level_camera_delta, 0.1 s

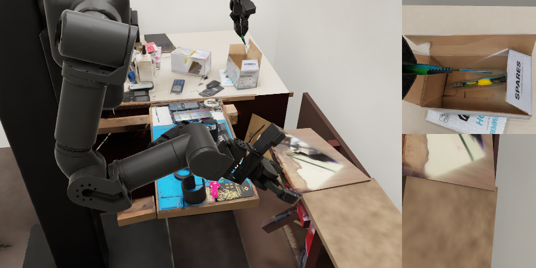R 258 740 750, 76 60 23, 29 -1 -96, 108. L 176 629 1588, 11 97 21, -95 16 -25, 11. Camera 836, 0 60 80, 100 0 0

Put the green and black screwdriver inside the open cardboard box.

L498508500500500500489
